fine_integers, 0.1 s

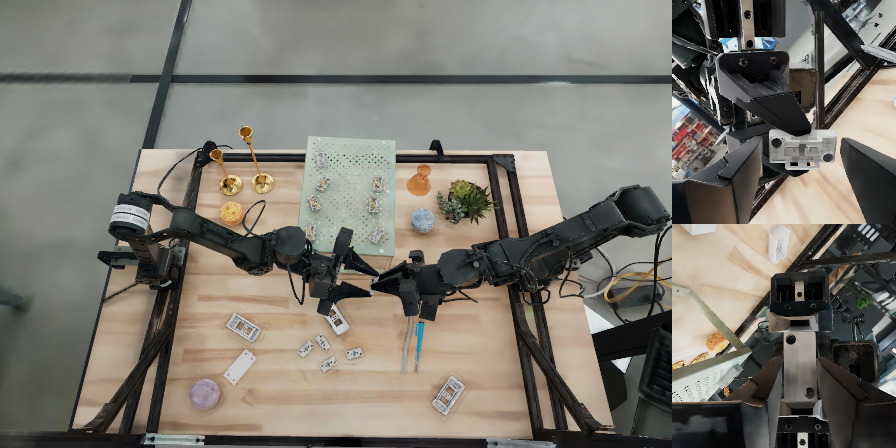R -71 -67 215, 0 93 -36, -66 27 70, 20. L -70 -50 210, -30 -95 -4, -65 23 -72, 46. Camera -310 10 1022, 42 1 -91, 1 -100 -1
-7143,-6663,21522,-8210,21522,14801,2007,-6996,-5032,21009,4287,-18139,15409,4567

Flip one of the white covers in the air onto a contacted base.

-7143,-6671,21499,-8210,21522,14801,0,-6982,-5009,21069,4279,-18123,15425,4801
